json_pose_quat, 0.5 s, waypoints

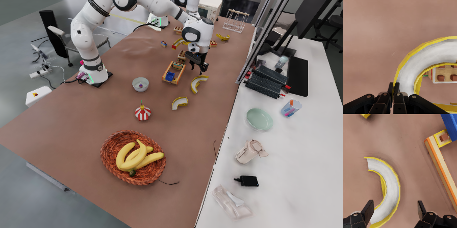R 664 -210 118, 0 -2 -100, -95 33 -1, 75. L 443 159 147, 0 1 -100, 8 -100 0, 4. Camera 851 -1151 851, -20 55 -81, 90 43 7
{"right": {"position": [0.664, -0.210, 0.118], "rotation": [0.005, 0.580, -0.814, 0.009], "gripper": 0.075}, "left": {"position": [0.443, 0.159, 0.147], "rotation": [0.003, -0.999, -0.038, -0.002], "gripper": 0.004}}

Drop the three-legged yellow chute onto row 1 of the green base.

{"right": {"position": [0.664, -0.207, 0.111], "rotation": [-0.001, 0.570, -0.822, 0.001], "gripper": 0.074}, "left": {"position": [0.439, 0.139, 0.105], "rotation": [0.002, -0.994, -0.111, -0.002], "gripper": 0.000}}
